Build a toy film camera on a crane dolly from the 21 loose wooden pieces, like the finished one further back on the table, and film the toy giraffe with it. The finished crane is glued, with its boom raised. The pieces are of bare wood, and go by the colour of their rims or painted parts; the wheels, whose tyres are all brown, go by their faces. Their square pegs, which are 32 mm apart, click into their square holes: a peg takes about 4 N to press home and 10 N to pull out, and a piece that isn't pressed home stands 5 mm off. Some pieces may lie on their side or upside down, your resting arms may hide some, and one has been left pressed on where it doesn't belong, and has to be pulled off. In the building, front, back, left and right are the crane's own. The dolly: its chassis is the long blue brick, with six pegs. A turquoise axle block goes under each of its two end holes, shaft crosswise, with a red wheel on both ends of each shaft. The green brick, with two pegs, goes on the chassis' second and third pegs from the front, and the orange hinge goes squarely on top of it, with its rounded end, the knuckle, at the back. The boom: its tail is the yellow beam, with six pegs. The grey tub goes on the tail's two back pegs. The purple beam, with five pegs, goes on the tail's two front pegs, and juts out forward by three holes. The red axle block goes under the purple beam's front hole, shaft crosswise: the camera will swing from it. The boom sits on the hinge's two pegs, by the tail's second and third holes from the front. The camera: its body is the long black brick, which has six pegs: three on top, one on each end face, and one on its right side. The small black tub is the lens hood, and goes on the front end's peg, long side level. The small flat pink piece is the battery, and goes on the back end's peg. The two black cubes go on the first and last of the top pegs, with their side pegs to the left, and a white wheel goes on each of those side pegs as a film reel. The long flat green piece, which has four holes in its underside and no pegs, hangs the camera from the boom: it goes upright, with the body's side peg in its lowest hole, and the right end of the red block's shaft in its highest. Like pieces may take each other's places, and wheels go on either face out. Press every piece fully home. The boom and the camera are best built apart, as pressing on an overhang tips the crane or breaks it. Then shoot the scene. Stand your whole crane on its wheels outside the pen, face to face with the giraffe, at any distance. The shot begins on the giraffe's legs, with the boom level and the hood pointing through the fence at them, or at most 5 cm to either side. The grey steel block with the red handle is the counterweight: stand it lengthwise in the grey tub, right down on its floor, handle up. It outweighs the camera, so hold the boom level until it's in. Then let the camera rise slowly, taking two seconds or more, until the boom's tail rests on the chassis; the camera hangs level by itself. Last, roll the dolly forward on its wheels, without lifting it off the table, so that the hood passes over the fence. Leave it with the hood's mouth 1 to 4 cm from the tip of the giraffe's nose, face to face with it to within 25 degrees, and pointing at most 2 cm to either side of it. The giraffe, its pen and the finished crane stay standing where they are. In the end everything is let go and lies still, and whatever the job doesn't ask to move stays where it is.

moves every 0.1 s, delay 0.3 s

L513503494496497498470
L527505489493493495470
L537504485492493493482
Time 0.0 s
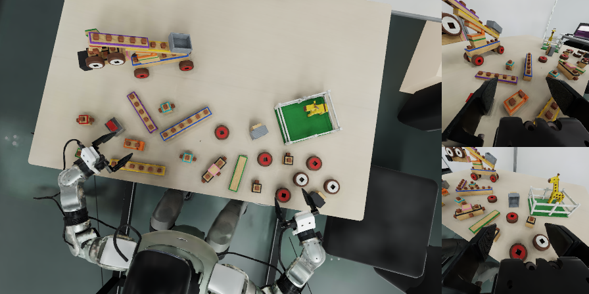C586 R551704231471537588594497533082e536693155 L425705268576521562565492424082e401698193

L540503485491494495500
L541504484490495498500
L541505482490495498500
L541506481490497500500
L541507481489498502500
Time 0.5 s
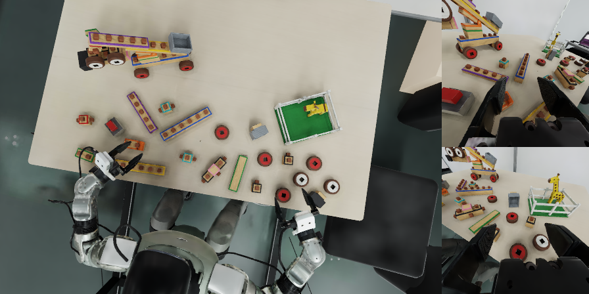C586 R551704231471537588594497533082e536693155 L437708264569524568573480434053e404701188

L540508481490499503500
L542508480491501504500
L543508480492502506500
L542508479493503507500e510510520
L542509477495505508500e512510521
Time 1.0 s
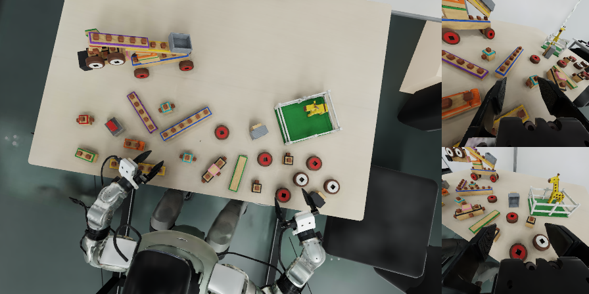C586 R551704231471537588594497533082e536693155 L453711257563536569578473443053e408705188

L543510477496506509500
L542508478498506509500
L542509477500507510500e523510524
L540509477502507509500
L536507480503507508500
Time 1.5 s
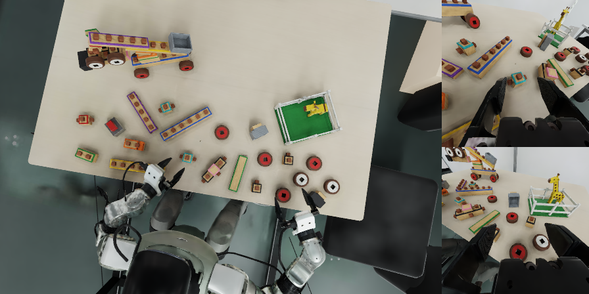C586 R551704231471537588594497533082e536693155 L469713252559547566579480442053e415710197

L526508486503505509500
L523507489504505507500
L519506492504504505500e506500511
L517504494504504503500e502499511
L516502495503503501500
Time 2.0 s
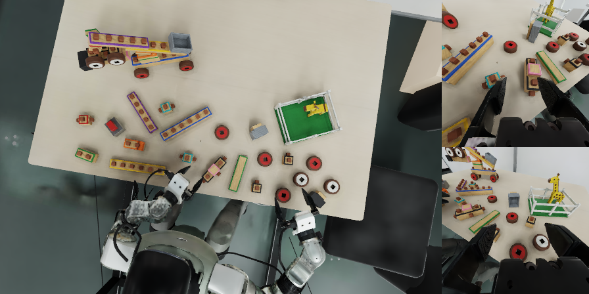C586 R551704231471537588594497533082e536693155 L483716245558552563577491436053e424714204

L514501496502503501500
L513500497503502501500
L512500497503503501500
L512501496503503501500
L511499497502502500500
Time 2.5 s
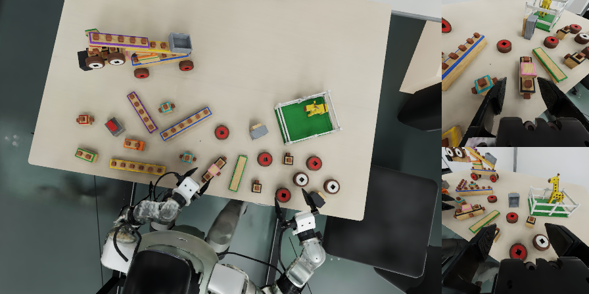C586 R551704231471537588594497533082e536693155 L488718245557552564575497434053e426714206

L508498497
L506497497e500499506
L504497497e499498506
L505497496
L505498496
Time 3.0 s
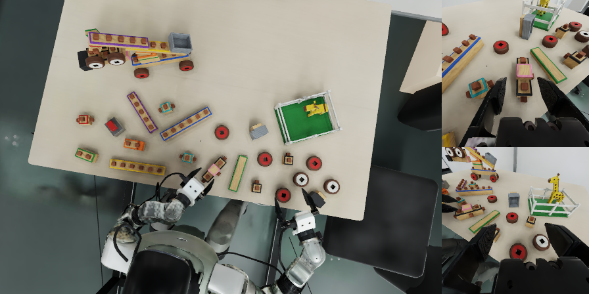C586 R551704231471537588594497533082e536693155 L490719245556551565575500434053e428714207

L503498497
L502498499
L501499500
L501499500
hold
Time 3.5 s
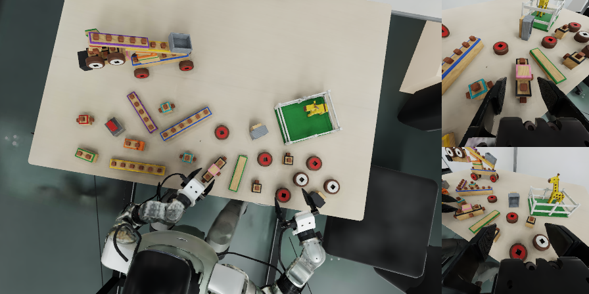C586 R551704231471537588594497533082e536693155 L490718244557551564574500433053e428714208

hold
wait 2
L506504504500501501500
L511507508
L513510509500501501500
L510508508
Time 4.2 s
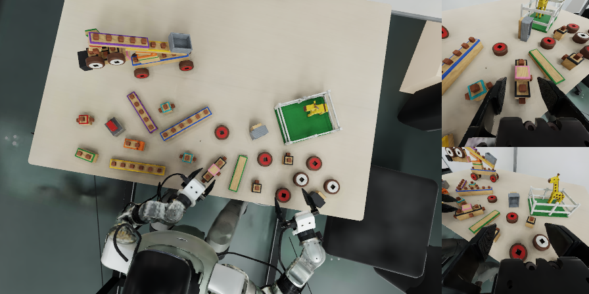C586 R551704231471537588594497533082e536693155 L491718244558550564574500433053e428713209

L508506507
L507505507
L506505507
L505504507
L505503507
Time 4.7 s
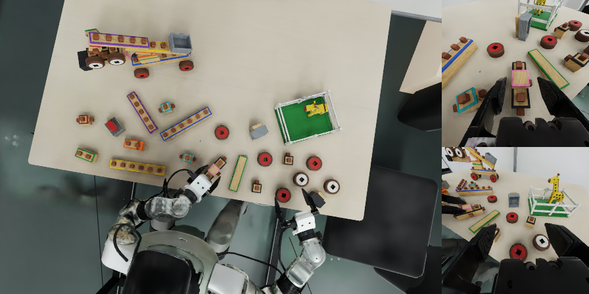C586 R551704231471537588594497533082e536693155 L496722247559551562573500431053e430713212

L505503507
L504502505
L502500503
L501499502
L501498501
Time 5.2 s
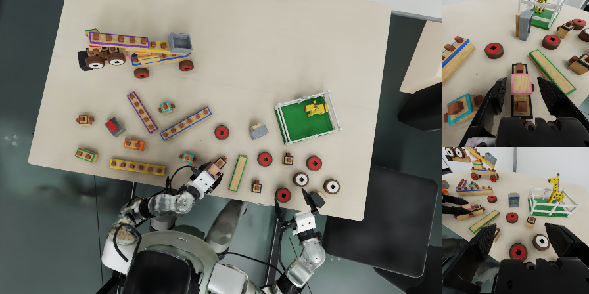C586 R551704231471537588594497533082e536693155 L497724249559552562573500431053e431713213

L501498501
L501498502
hold
hold
hold
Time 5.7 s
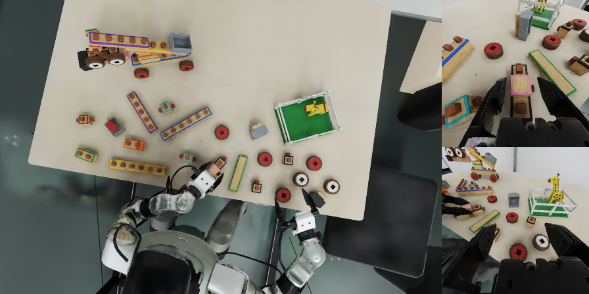C586 R551704231471537588594497533082e536693155 L498724249559551563573500431053e431713213

hold
R500500500500500500469 L499500500500501500460
R500500500500500500469 L499500500500501500460
R500500500500500500481 L499500500501500500462
L500500500500500500470
L500499500500500500470
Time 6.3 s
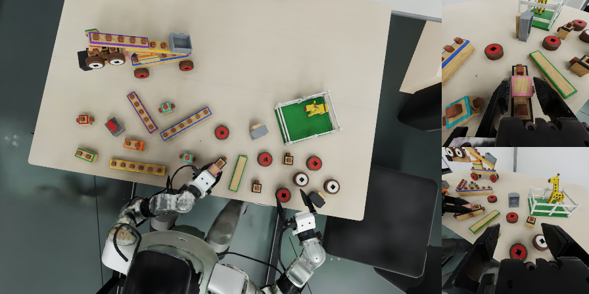C586 R551704231471537588594497533054e536693155 L498724250559551563573501431031e431713213

L500500499500500500470
hold
R492479506499492499500 L500487501501503500490
R484459511498485497500 L500474503500506499490
R476454516499481497500 L499473506501511499490
R473463516499483498500 L497480508500515500490
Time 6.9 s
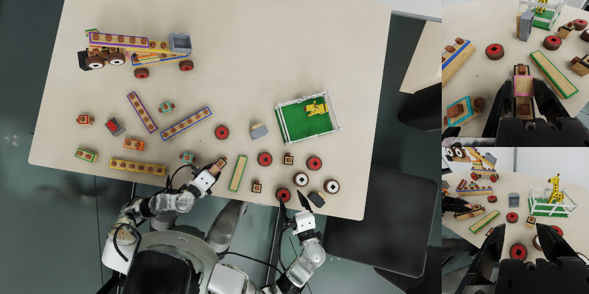C586 R551703231469537588594496535051e538691156 L497723250558551563573502431031e431712215

R476474515499485499500 L496488509500515501490
R473482517498485498500 L498489508500515500490
R470488520497485499500 L498491509500515499490
R471492521497486499500 L497491511500514499490
R471497522497487499500 L497490512501513498490
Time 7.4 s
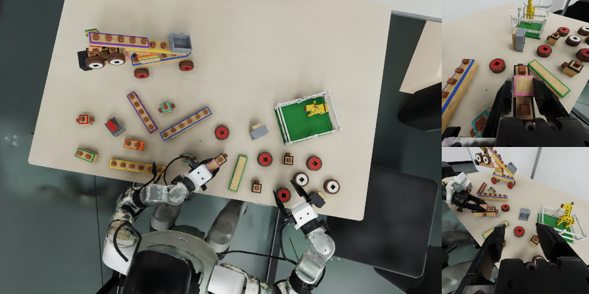C586 R540686239449540576581491558051e547682165 L497713253570549551557503418031e428707223

R470501523497488499500 L497489514501513499490
R469503524496487498500 L497489515502513499490
R469507524496487498500 L497489514502514499490
R470511524495486498500 L496491514502514499490
R471513523496487498500 L496490515502513499490
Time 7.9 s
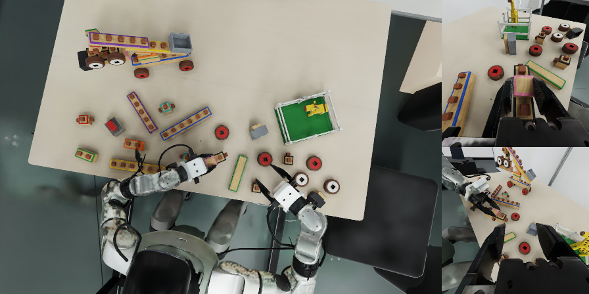C586 R525682249435544562565489575051e550677178 L496710257581549533536504407031e420699230

R474519523495487496500 L497489516502513499490
R474523522496486496500 L496488517503514499490
R479522520497487496500 L495489517503513499490
R484528516498487495500 L494490517503512499490
R488531514499488495500 L495490516502512499490
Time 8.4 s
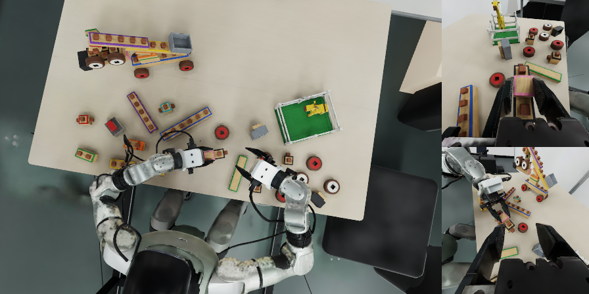C586 R510686259423547544545491589051e549677195 L495707260586548514513504401031e417691234

R489531512500489495500 L495489516503511499490
R492522510501491496500 L495491514503508499490
R493516508501493497500 L496491513502507498490
R493512507501495497500 L497491512502506498490
R493509507501496498500 L497490512502505498490
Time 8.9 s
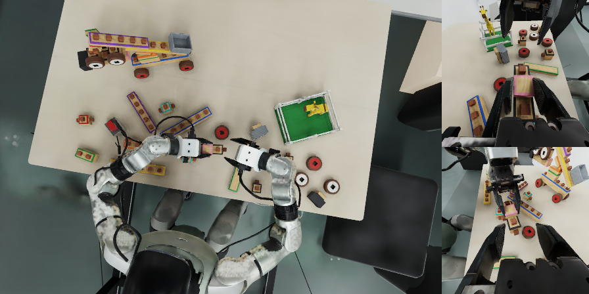C586 R504699264419551528528493596051e544682205 L493705264588548497493506400031e418687237

R493506506502497498500 L496491511502504499490
R494504506502497498500 L497491510502503499490
R495503505502497498500 L498491509502502499490
R495503505502498499500 L498491509502502498490
R494502505502498499500 L498491509502502498490
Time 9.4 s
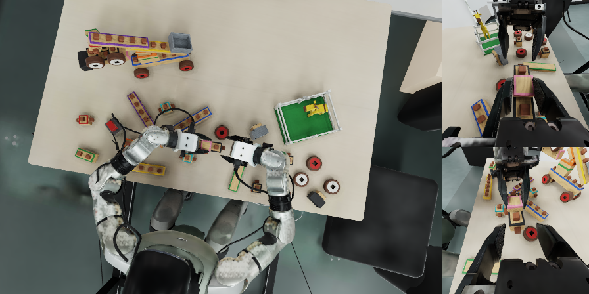C586 R501705266418553523523493597051e540684209 L493704266587548488483507402031e420685239

R494502505502498499500e498495506 L498491509502502498490
R496500504e499493505 L499492508
R498496503 L499492507
R498494503 L499492506
R499493504 L499492506
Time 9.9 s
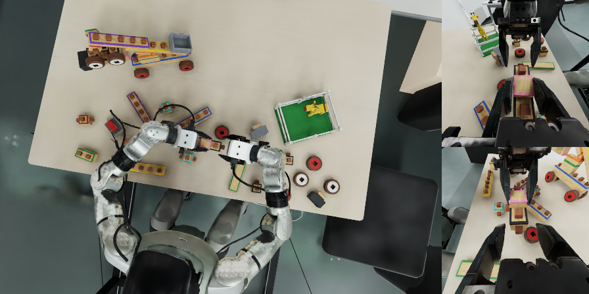C586 R499708266419555521520493598051e539684210 L492703267587547484478507403031e422684240

R499493504 L499492507
R499493504 L499493506
R499495503 L499495504
R499497502 L500497502
R499498501 L500499501
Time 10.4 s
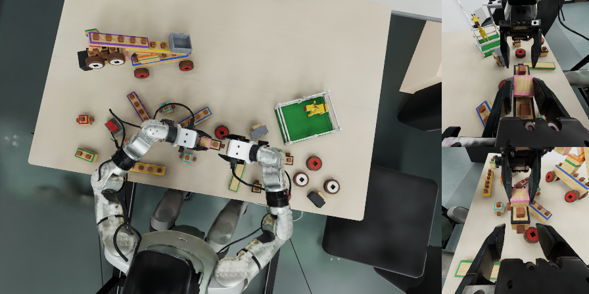C586 R499707267419554521520492598051e539683210 L492702268587547485479508403031e422684240

R500500500
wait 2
R492505503501499499500
R486508505503499499500
R484510507503500499500
R489509505503500498500
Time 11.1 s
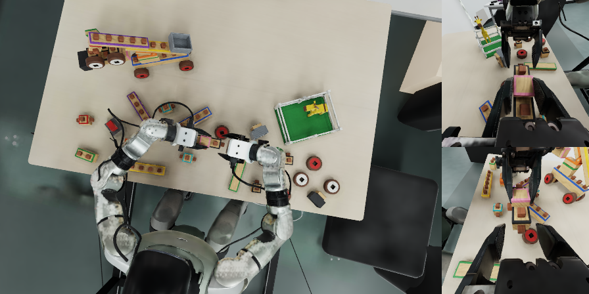C586 R498707267418554521520492598051e539683211 L492701269587547486479509403031e422684241

R491509503
R493508502
R493508502
R494508502
R494508502
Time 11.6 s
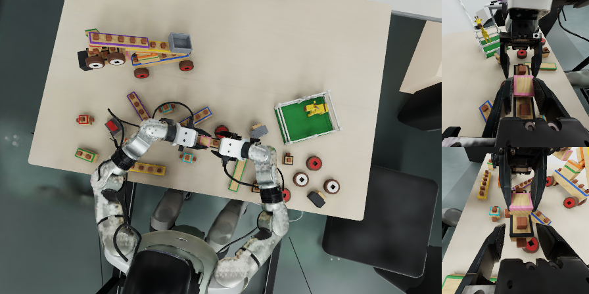C586 R493709269418553523519488597051e536685213 L492701269587547486479509403031e422684241

R493507502
R495506502
R497504501
R499502501
hold
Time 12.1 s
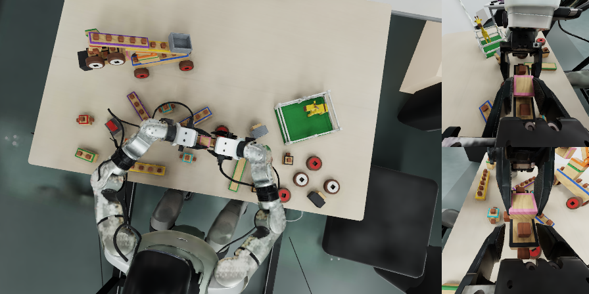C586 R490712270418553523520489597051e535686213 L492701269587547486479509403031e422684241

hold
hold
hold
hold
R500500500500500500460
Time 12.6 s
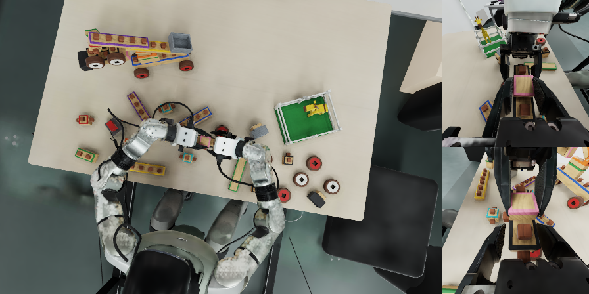C586 R490712270419553523520488597051e535686214 L492701269587547486479509403031e422684241

R500500499500500500460
R500500499500500500462
R500500499500500500469
R500500499500500500469
R500500499500500500469
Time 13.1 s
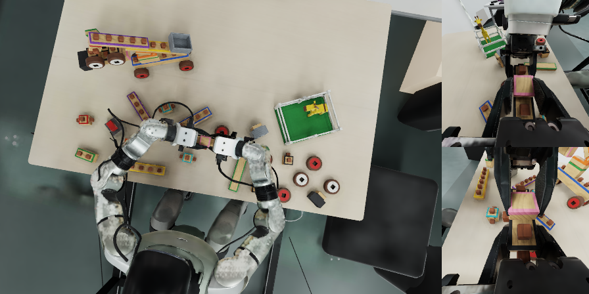C586 R490712270419554523520488597031e535686214 L492701269587547486479509403031e422684241

hold
hold
hold
hold
R503506500498501499490 L501496499501501499490
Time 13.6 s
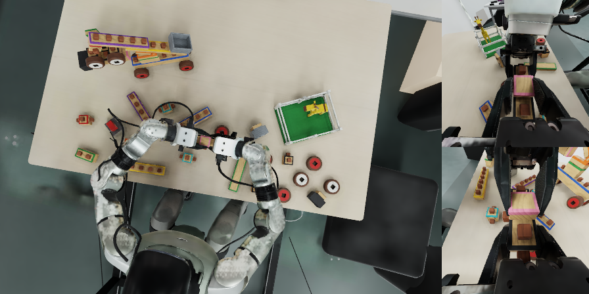C586 R490712270419554523520488597031e535686214 L492701269587547486479509403031e422684241

R505510499497502498490 L502492499502501498490
R507512499496502497490 L503489499502502497490
R508514499495503496490 L504488498502502496490
R509516498495503495490 L504485498503503496490
R510518498494504494490 L505483498503503495490
R511520497494504494490 L506481498503503495490
R512520497494504494490 L507479498504503495490
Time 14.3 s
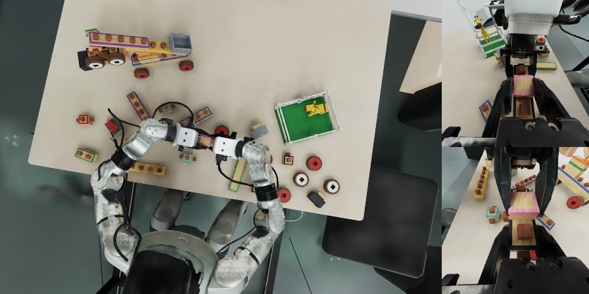C586 R490713270419554523519487597031e535686214 L492701269587547486479509403031e422683241

R512519498494504496490 L506479498503503493490
R511518498495504498490 L506479498503504491490
R504506499497502501490 L503490498503502495490
R500498501498501501490 L501498498502501499490
R500499501498501500490
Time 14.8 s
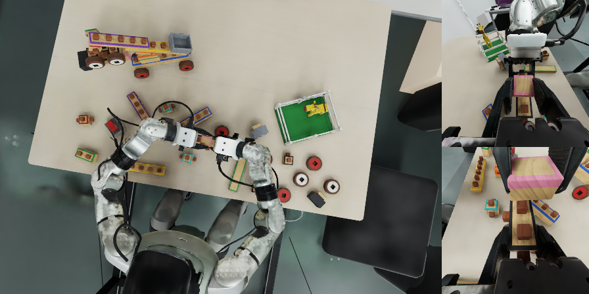C586 R493719269423560522523493597031e535687213 L493696269589542485478513403031e422683241

R500498502500501500490 L500500499499501501490
R499498501
R499498501
hold
hold
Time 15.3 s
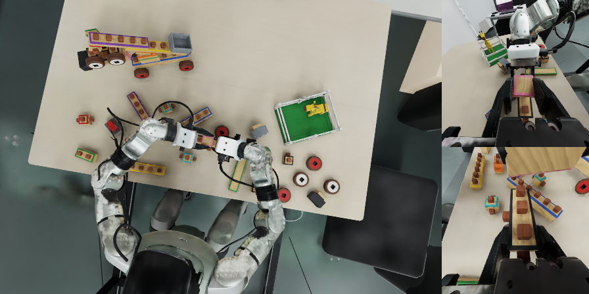C586 R493719269423560522523494597031e535687213 L494696269590542485477515404031e422683241

hold
hold
hold
hold
hold
